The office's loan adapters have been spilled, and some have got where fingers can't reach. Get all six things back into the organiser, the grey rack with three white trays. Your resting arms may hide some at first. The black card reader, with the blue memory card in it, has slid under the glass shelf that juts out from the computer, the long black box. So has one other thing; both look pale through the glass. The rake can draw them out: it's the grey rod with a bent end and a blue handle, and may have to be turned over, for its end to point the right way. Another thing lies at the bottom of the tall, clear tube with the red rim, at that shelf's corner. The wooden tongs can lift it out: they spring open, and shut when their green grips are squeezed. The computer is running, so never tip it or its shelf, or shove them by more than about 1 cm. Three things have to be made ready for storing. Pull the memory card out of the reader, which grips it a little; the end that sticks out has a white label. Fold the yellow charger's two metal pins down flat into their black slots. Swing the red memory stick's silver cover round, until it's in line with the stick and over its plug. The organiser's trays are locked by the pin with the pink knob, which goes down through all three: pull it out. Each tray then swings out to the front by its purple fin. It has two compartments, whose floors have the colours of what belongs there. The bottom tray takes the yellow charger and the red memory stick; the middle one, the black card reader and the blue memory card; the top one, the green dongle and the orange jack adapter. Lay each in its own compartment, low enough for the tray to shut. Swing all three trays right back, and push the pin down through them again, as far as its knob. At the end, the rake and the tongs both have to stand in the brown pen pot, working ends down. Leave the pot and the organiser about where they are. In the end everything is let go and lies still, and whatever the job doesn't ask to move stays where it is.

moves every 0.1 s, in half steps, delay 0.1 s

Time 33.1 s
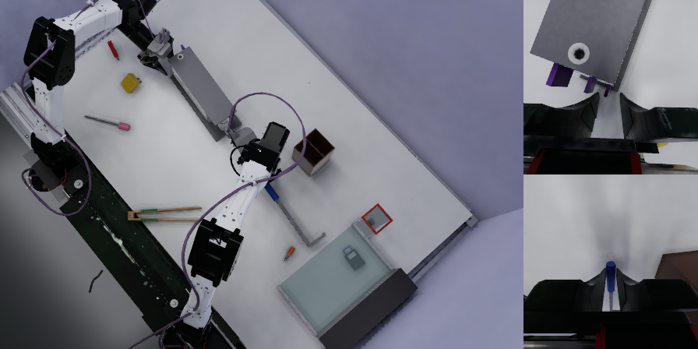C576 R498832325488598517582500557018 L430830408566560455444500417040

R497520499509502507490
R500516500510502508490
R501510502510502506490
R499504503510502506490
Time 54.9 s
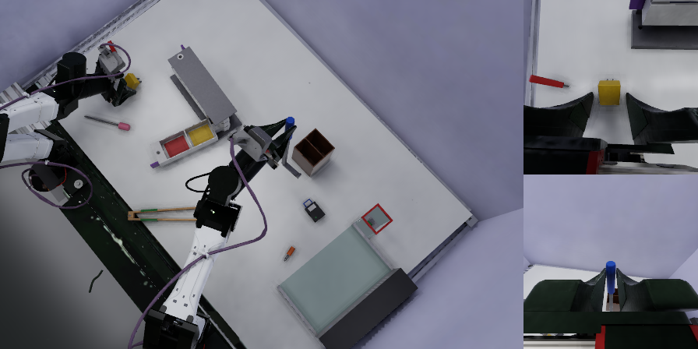C576 R513744339566483573573493432018 L399831399568553551561499421064

R564434530528510493490
R568432530528508493490
R566442533524504493490
R544452523519502493490
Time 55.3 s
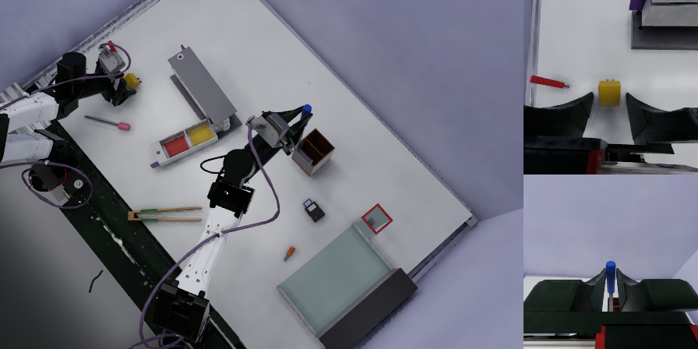C576 R522744346571480568569497428018 L399831399568553551561499421064

R535460524517498493490
R527460519516498491490
R530454520517496490490
R526454513517498490490
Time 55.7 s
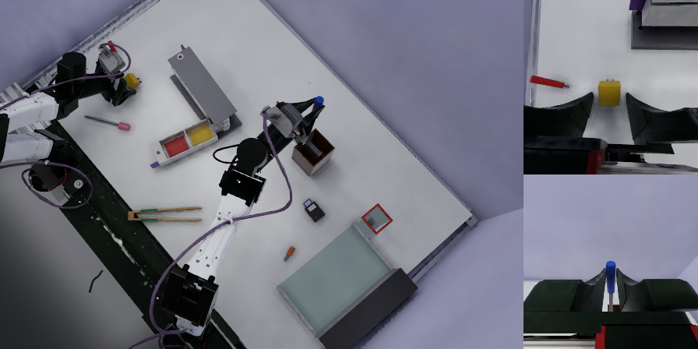C576 R528746351571480567568497427018 L399831399568553551561499421064

R519460505516498491490
R509460499517498493490
R505460497518498492490
R504460495518498492490
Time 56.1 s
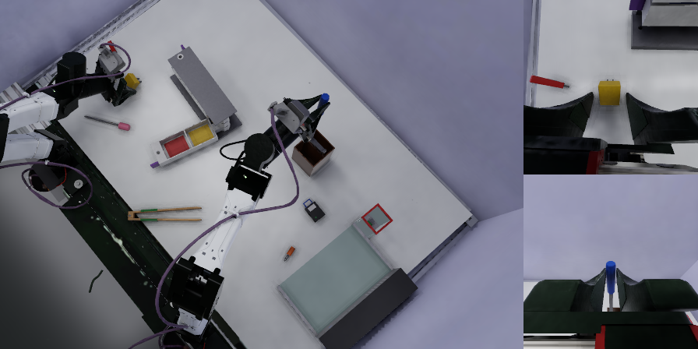C576 R531748354571481567568497427018 L399831399568553551561499421064

R505466493516498491490
R505470493514498492490
R505474493514500492490
R505480493512500493490
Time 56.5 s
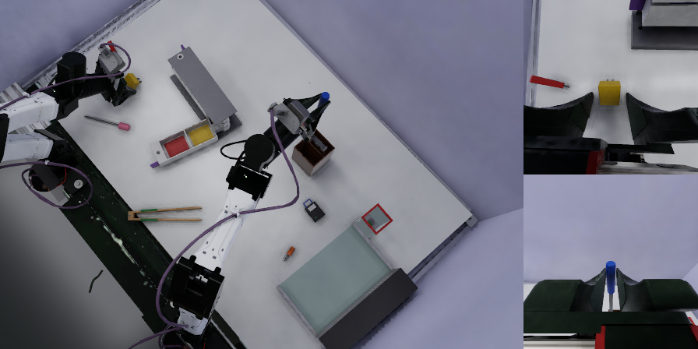C576 R531747354571478567569499427018 L399831399568553551561499421064

R505486493510500494490
R505490493509500495490
R505492493509500495490
R505490493509500495490
